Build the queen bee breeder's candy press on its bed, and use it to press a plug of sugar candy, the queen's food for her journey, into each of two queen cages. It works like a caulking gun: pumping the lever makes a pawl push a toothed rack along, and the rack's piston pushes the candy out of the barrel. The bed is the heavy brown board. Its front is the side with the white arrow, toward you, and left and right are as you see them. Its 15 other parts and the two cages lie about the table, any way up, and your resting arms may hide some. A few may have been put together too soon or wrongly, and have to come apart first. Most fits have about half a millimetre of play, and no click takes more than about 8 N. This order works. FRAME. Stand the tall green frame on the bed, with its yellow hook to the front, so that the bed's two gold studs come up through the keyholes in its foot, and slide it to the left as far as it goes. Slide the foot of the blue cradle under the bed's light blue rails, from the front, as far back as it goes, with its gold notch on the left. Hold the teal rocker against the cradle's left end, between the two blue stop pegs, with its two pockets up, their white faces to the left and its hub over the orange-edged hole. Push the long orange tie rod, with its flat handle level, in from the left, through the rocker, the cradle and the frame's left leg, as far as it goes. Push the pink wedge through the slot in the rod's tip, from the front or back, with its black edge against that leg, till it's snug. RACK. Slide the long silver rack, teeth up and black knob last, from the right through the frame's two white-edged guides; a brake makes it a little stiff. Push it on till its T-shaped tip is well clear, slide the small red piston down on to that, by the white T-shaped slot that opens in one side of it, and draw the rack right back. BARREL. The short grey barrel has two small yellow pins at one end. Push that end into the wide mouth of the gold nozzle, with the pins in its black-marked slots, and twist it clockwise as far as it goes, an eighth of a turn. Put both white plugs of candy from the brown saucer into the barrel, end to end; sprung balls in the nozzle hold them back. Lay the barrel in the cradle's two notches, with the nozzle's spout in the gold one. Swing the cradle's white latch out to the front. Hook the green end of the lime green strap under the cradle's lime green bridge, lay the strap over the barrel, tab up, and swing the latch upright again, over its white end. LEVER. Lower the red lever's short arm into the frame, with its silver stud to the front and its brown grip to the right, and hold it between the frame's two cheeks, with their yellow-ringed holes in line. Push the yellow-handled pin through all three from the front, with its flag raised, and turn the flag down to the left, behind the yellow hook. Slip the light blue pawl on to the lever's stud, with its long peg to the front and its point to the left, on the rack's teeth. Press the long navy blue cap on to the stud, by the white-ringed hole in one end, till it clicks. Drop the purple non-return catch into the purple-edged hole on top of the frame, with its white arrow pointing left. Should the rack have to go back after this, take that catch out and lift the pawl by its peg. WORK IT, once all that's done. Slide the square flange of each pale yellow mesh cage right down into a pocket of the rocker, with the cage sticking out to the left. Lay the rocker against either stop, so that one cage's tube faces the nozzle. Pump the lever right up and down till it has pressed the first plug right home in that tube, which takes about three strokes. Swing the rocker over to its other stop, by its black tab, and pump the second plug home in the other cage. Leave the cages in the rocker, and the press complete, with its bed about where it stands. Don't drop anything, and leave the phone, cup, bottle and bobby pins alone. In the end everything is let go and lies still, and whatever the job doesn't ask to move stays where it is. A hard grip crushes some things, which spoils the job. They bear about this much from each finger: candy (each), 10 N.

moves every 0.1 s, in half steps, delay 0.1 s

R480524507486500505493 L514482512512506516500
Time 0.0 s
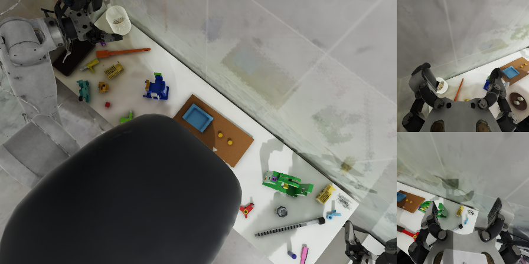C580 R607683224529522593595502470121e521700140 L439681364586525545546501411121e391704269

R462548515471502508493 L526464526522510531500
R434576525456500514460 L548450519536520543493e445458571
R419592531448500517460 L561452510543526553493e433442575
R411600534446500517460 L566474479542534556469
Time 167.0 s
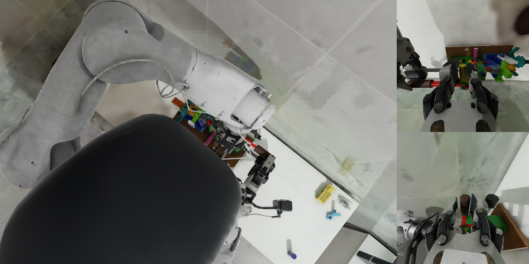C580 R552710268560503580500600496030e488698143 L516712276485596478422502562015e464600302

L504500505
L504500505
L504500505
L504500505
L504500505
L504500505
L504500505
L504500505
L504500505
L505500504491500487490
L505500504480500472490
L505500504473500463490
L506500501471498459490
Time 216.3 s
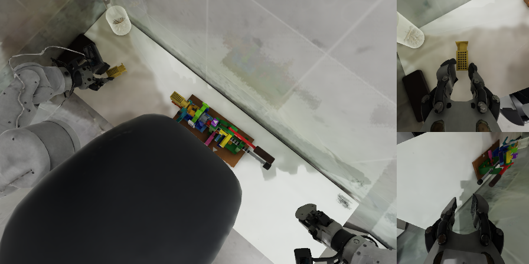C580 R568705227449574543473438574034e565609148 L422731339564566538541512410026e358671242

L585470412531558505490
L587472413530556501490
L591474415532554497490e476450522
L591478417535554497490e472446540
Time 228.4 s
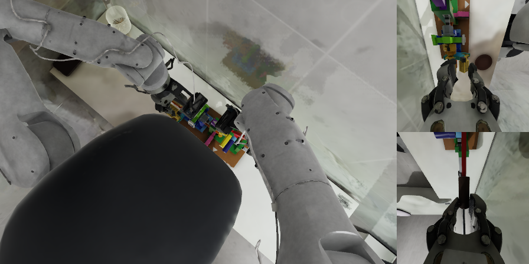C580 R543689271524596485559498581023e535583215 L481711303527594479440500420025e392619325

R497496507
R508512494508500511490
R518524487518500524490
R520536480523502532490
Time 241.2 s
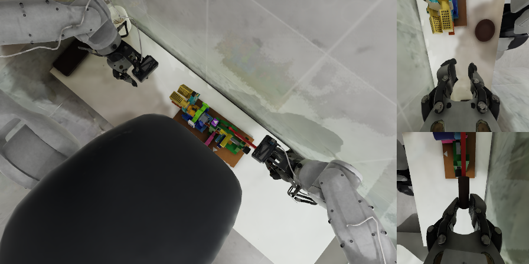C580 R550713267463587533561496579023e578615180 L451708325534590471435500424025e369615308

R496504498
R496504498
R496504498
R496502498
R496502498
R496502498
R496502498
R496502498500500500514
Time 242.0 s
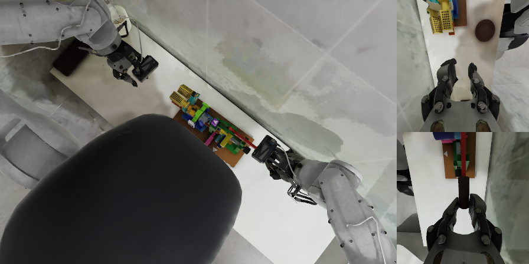C580 R550713267463587533561496579023e578615180 L451708325534590471435500424025e369614308

R496502498500500500508
R499502498
R504500502
hold
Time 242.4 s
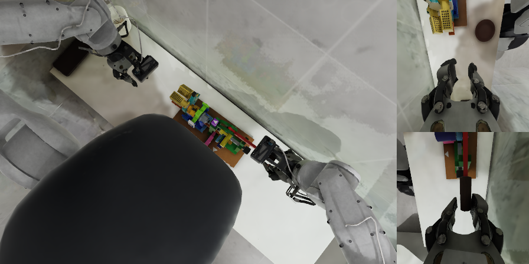C580 R549713266463587532561497579031e578615180 L451708325534590471435500424025e369614308

hold
R508484494
R515468487
R525450477
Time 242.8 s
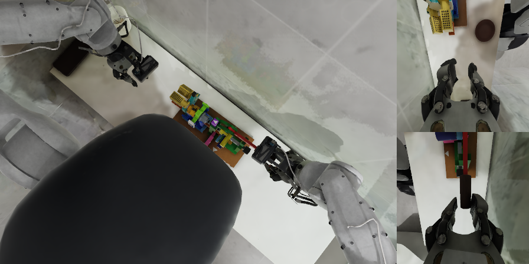C580 R550711265463587532561497579031e577615177 L451708325534590471435500424025e369614308

R532440469
R535458455
R534480444
R532492435
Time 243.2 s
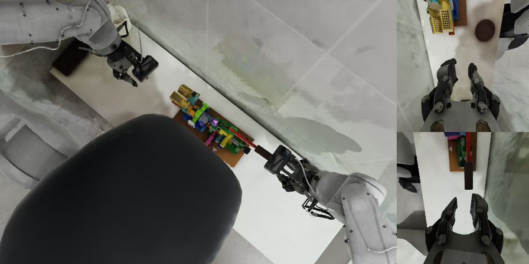C580 R556703257463587532560497580031e575615166 L451708325534590471435500424025e369614308

R522494459
R521500460500504500500
R525508442496502498500
R526510437497504500500
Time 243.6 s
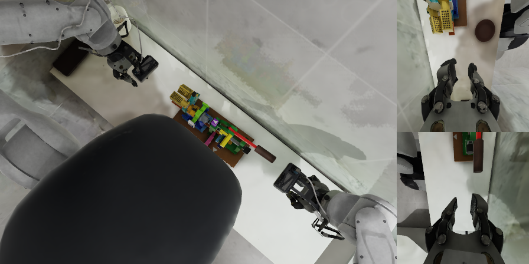C580 R561703246463588531561498579031e573622153 L451708325534590471435500424025e369614308

R518504460
R513504471502502499500e483504473
R515506467498502497500e482478481
R518508463
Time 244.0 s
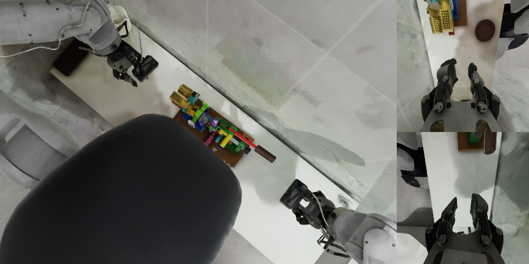C580 R564705237464588531563499578031e570627144 L451708325534590471435500424025e369614308

R513504471
R511504475497502500500
R510504480
R508504484
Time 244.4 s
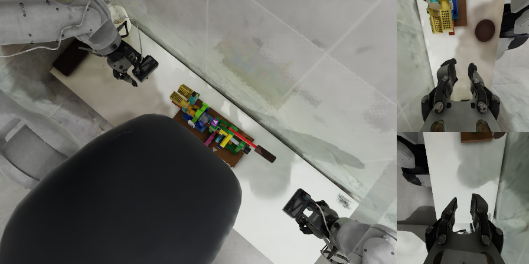C580 R567706231464589530563500577031e567622142 L451708325534590471435500424025e369614308

R507504485
R508504487499500498500
R508504487e491468509
R506504488499502498500e491464511
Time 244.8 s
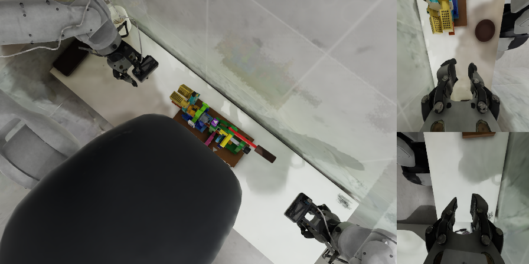C580 R568707229465589530563499577031e565619142 L451708325534590471435500424025e369614308

R505506486
R500504493
R502500499e499490506
Re500490507
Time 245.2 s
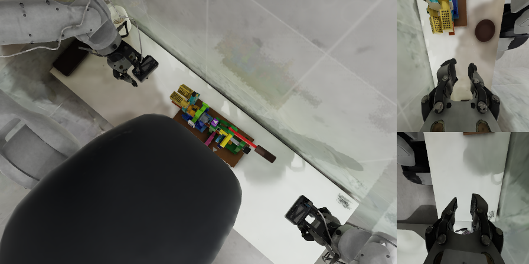C580 R568708227465589529564500577031e564615143 L451708325534590471435500424025e369614308

hold
hold
hold
hold
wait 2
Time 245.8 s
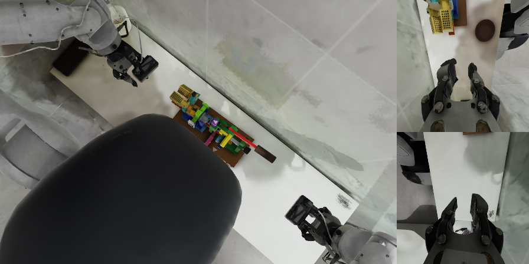C580 R569708227466589529564500577031e564614144 L451708325534590471435500424025e369614308

hold
hold
hold
hold
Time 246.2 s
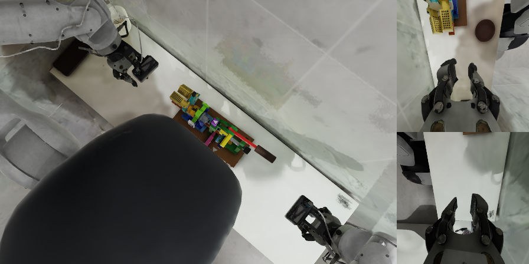C580 R569708227466589529564500577031e564614144 L451708325534590471435500424025e369614308

hold
hold
hold
hold
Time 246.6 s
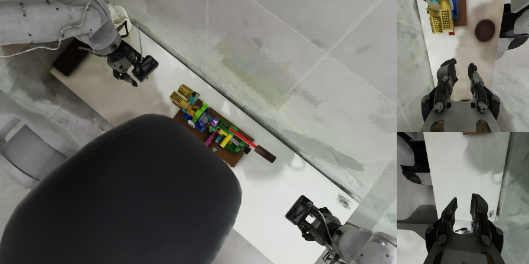C580 R569708227466589529564500577031e564614144 L451708325534590471435500424025e369614308

done
